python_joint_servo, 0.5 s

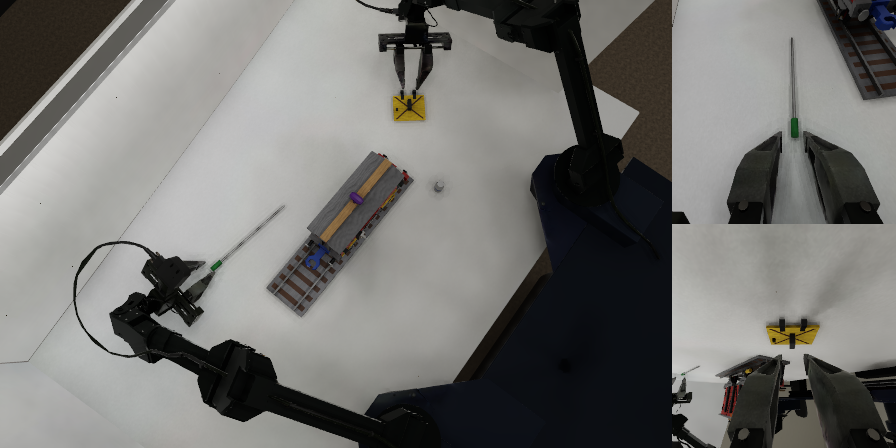R joints -15 43 -6 22 85 30, 394 -304 57, -39 49 -78, -79 -62 0, 23. L joints 15 60 -27 -44 84 131, 500 277 28, -12 -75 -65, -98 18 -2, 23. Camera 177 251 1280, 13 -17 -98, -80 -60 0
right.servo_j([-0.262, 0.759, -0.101, 0.390, 1.480, 0.522])
right.gripper.move(0.023)
left.servo_j([0.262, 1.048, -0.473, -0.767, 1.472, 2.282])
left.gripper.move(0.023)

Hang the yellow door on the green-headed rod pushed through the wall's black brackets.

right.gripper.move(0.022)
left.servo_j([0.243, 1.061, -0.445, -0.778, 1.445, 2.290])
left.gripper.move(0.024)
